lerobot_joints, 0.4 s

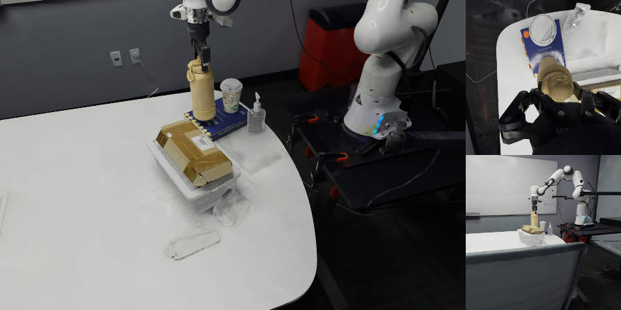R joints -79 27 46 -115 -27 132 -26, 483 -352 305, -1 0 -100, -11 99 1, 68. Camera 704 735 935, -21 -68 -70, -95 30 0
{"j1.pos": -79.3, "j2.pos": 26.9, "j3.pos": 45.7, "j4.pos": -115.0, "j5.pos": -26.7, "j6.pos": 132.2, "j7.pos": -25.7, "grip.pos": 77}

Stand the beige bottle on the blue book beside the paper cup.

{"j1.pos": -79.5, "j2.pos": 27.6, "j3.pos": 44.7, "j4.pos": -116.2, "j5.pos": -27.3, "j6.pos": 134.3, "j7.pos": -26.0, "grip.pos": 31}
